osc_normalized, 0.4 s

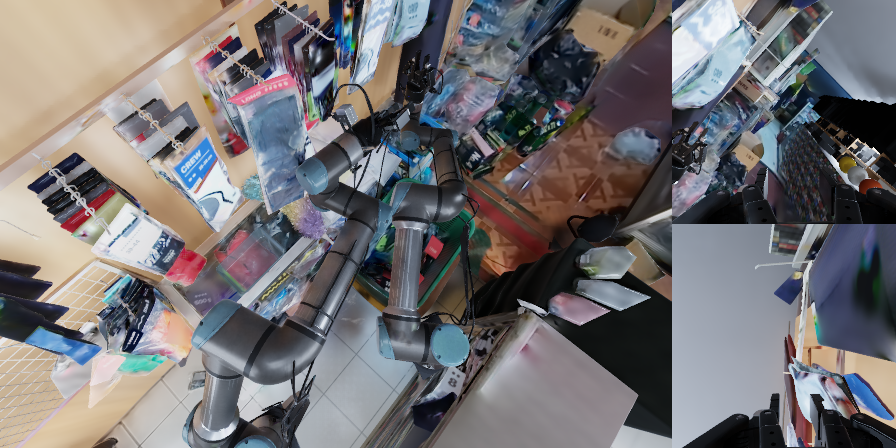R 836 -712 367, 17 -4 98, 95 28 -15, 32. L 562 -421 565, 25 -97 -6, -69 -22 69, 50. Camera 139 -9 1252, 31 -16 -94, -47 -88 0

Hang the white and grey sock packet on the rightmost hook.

[-0.110, -0.040, 0.081, -0.008, 0.003, -0.001, -0.68, 0.000, 0.000, 0.000, 0.000, 0.000, 0.000, -0.13]
